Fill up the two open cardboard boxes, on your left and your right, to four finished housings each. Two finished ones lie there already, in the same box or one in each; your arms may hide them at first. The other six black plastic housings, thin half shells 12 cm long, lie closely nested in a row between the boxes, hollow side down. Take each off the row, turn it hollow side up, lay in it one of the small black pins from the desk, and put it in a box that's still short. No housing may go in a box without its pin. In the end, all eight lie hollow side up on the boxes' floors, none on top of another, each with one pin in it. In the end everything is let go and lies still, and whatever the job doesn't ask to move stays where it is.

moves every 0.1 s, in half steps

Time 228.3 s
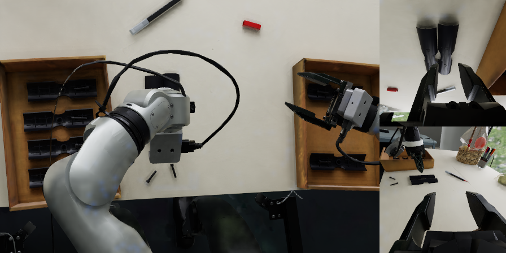C575 R584680291411524539534477591050e632648234 L529703283500599516400501493033e500633250

L499504504e496512499
L503496505
L503492507
L501496504
L502496502
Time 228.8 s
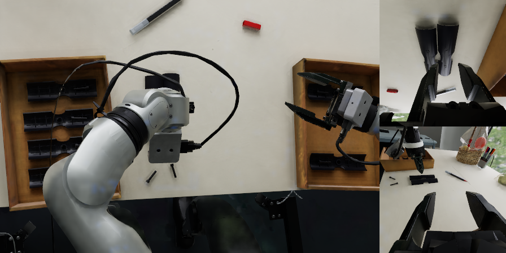C575 R584680291411524539534477591050e632648234 L529703284500599517400501494033e500635250

hold
hold
hold
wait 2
L499518504
L499534506500504500500
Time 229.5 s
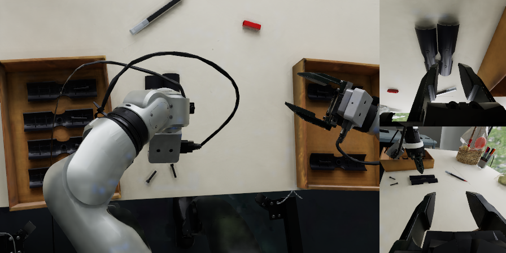C575 R584680291411524539534477591050e632648234 L529704284500598517400501495033e500635250

L498536508
L497528505
L496522501
L498522500
L498518500
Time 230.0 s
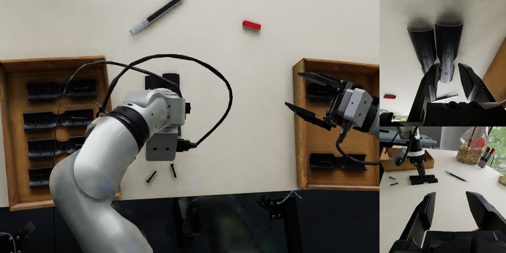C575 R584680291411524539534477591050e632648234 L529709285500598518400501496033e501638252

L498516500
L498514498
L499514494
L499510496500500502480
L499506496500500502480
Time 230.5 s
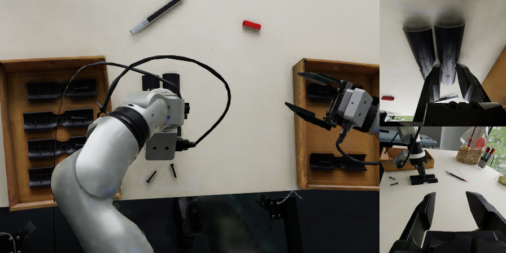C575 R584680291411524539534477591050e632648234 L529711286500598519400501496025e502639252

L499506494498500502489
L499508494498500502490
L499508494498502502490
L500506492
L500506492
L499506494
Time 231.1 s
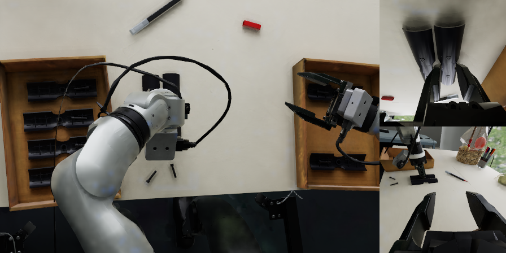C575 R584680291411524539534477591050e632648234 L529711286499598519400500496024e502639252

L499506494
L499506494
L499506494
L499506494
L499506494
L499506494
L499506494
L499506494
L499506494
L499506494
L499482494498500498490
L502458492497498495490
L515436489498488473490
L528426492499476449490
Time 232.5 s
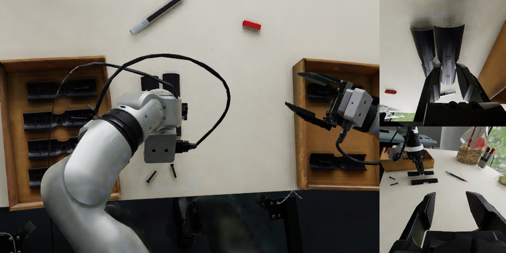C575 R584680291411524539534477591050e632648235 L528705284506598518401508492024e498636249

L542424487494466423490
L556422486489464408490
R489500495502496500500 L557422484479464401490
R479500493505490503500 L556418486471466399490
R449502483514474509500 L551418491460466401490
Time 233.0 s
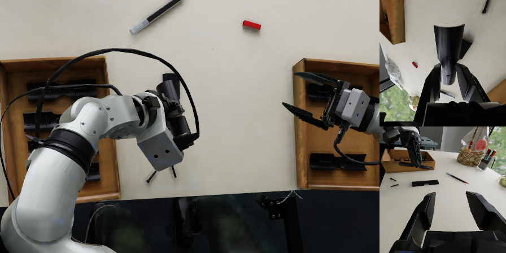C575 R583680291410522538533477592050e632648235 L536692280556582514426557464024e489635240

R424506475524460513500 L544418493451468405490
R399504468533448519500 L540418496444466410490
R387504465538442521500 L536420496439464413490e493538492
R398504470533452517500 L529428498439464423490e491532486
R418504480528466510500 L528430502444468428490
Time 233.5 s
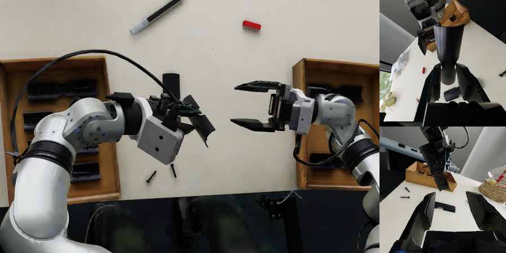C575 R557681283400501501500460592050e616662245 L545678276594534508486558420024e487643238

R455500492518484504500 L521440509462476449490
R476500497508492500500 L508462508475482466490
R492500498 L503480507487490485490
R492500498 L499488506493494492490
R495500497 L497492505
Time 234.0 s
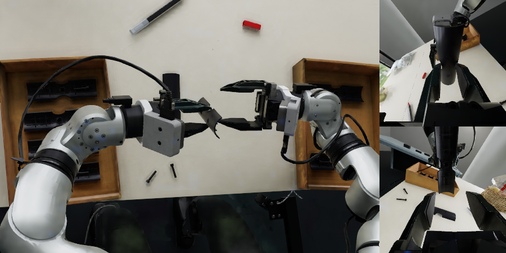C575 R553682282400500496497455589050e610665247 L547673276598517512503546411024e486644237

R497500497 L497490505
R497498497 L497490505
R497498497 L497492505
R497498497 L499492504
L499494504
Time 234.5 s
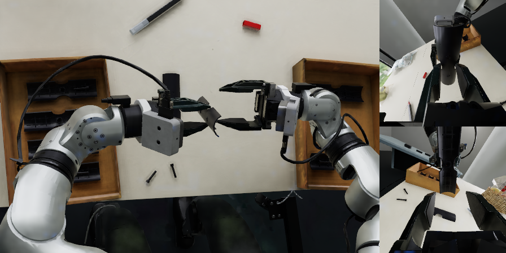C575 R552681282400500495496455589050e610664247 L547673277598517513504546411024e486644237

L500496502
hold
hold
R478502497497502497494
R454504494493504496494
R455506492493502496500
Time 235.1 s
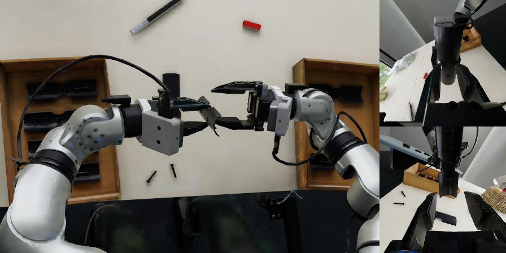C575 R549681282400501497497456590045e610664248 L547672277598516514505546411024e486644237

R468506495
R484502499
R490500498
R494500499500500502479
R496498499500500502479
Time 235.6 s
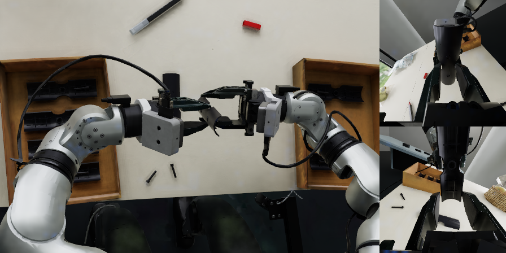C575 R545682281400502497497458591034e610663248 L547672277598516513505546411024e486644237

R498498500500500502488
R498498500500500500492
R498498500500500500492
R498498500500500500492
L500500500500500500514
